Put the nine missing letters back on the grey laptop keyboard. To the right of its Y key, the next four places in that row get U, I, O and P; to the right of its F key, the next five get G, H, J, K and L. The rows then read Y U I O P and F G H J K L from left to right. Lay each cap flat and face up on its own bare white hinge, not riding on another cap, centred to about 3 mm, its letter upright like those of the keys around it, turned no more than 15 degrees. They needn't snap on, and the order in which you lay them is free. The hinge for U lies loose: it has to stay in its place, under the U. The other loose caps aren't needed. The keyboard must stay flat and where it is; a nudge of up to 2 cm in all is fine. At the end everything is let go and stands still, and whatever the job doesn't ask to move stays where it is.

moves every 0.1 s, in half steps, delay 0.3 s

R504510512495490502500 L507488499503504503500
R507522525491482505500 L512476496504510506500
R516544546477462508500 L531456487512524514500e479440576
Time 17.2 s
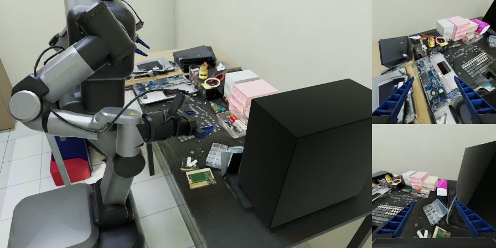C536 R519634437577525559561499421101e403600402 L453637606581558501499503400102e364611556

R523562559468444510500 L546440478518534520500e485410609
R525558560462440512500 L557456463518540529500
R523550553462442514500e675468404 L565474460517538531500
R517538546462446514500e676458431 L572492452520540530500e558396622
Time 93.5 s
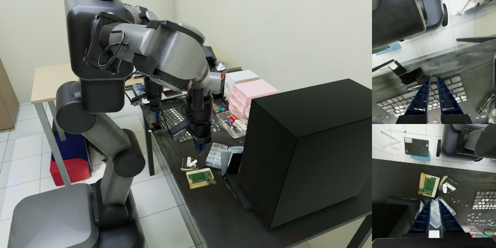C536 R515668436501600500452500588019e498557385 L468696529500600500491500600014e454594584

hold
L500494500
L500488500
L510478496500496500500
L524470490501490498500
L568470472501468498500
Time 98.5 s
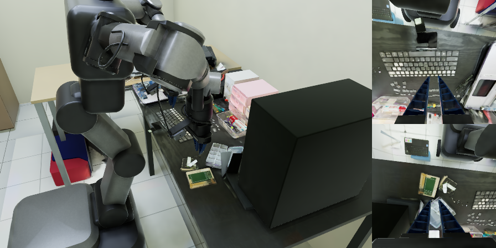C536 R515668436501600500452500588019e498557385 L486677531500600500452500587020e461580583

L522536483500500500494
L531554478
L526554480
L516544487
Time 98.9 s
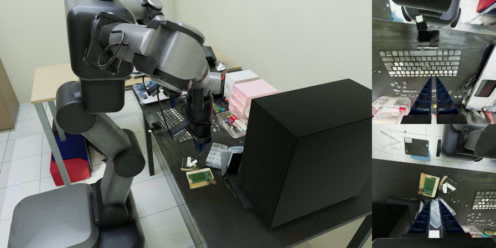C536 R515668436501600500452500588019e498557385 L489680529500600500451500587007e463582581

L507528494
L501516498
L500508500
L498504499
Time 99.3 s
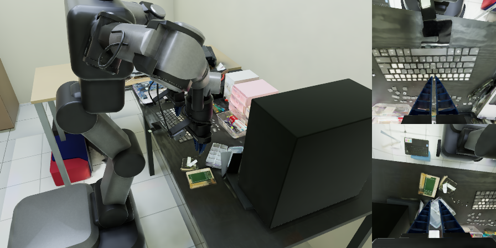C536 R515668436501600500452500588019e498557385 L493689526500600500451500587007e465587576

hold
hold
L497508497
L497514497
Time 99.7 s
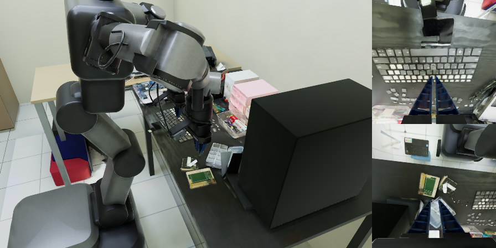C536 R515668436501600500452500588019e498557385 L494690526500600500451500587007e465589575

L497518497
L496520498
L496518498
L498514499
L500510500
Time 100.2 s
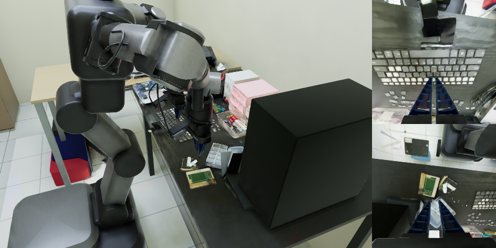C536 R515668436501600500452500588019e498557385 L493693525500600500451500587007e465590574

L498508499
L498506499
L498504499
hold
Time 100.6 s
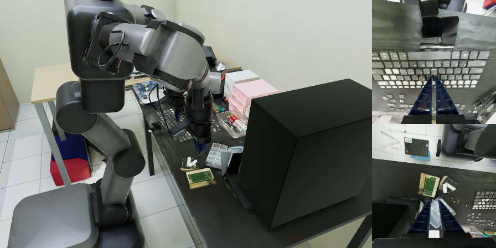C536 R515668436501600500452500588019e498557385 L493695525500600500451500587007e465591573

hold
hold
hold
hold
L500502500
hold
hold
hold
hold
hold
L500502500
hold
hold
hold
hold
L500500500
L500498500
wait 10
L498498499
L496498498
hold
L498500499
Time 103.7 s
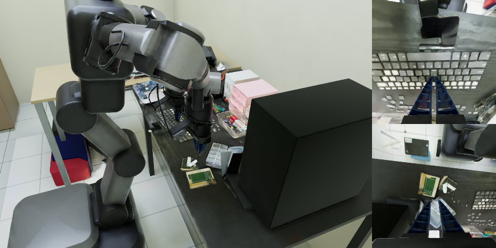C536 R515668436501600500452500588019e498557385 L493695525500600500451500587007e465592573

L498500499
L496500498
hold
hold
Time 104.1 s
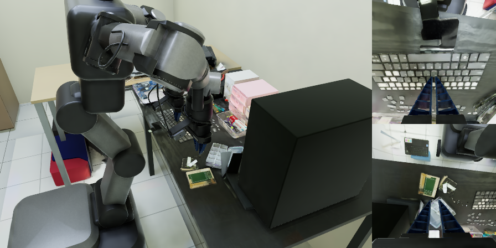C536 R515668436501600500452500588019e498557385 L492695525500600499451500587007e465592573

L501500503
L503498503
L503488503
L502478501
L503482499
L503494499
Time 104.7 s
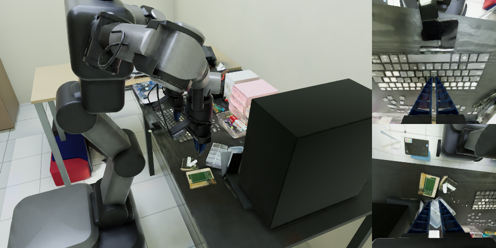C536 R515668436501600500452500588019e498557385 L492694525500600500451500587007e465591574

hold
hold
L501494498500500500514
L501488498500500500514
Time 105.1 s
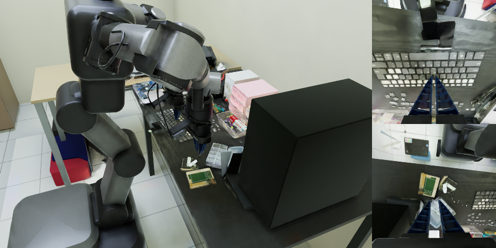C536 R515668436501600500452500588019e498557385 L492692525500600500452500587007e465590574

L501478503500500500508
L500470506
L493448527
L485428546
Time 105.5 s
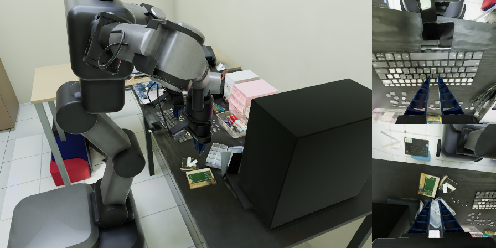C536 R515668436501600500452500588019e498557385 L492690525499600500452500588020e464588576

L485436550
L487452542
L491472527
L498486514
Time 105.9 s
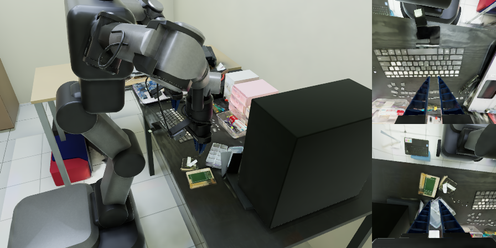C536 R515668436501600500452500588019e498557385 L489678533500600500451500587020e462581582

L498494504
hold
hold
hold
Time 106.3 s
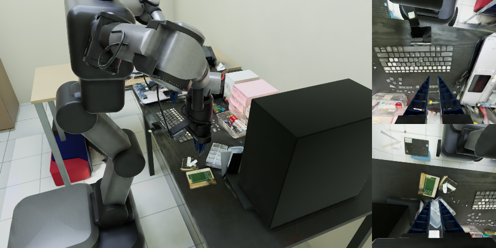C536 R515668436501600500452500588019e498557385 L488675537500600500451500587020e459577587

hold
hold
hold
hold
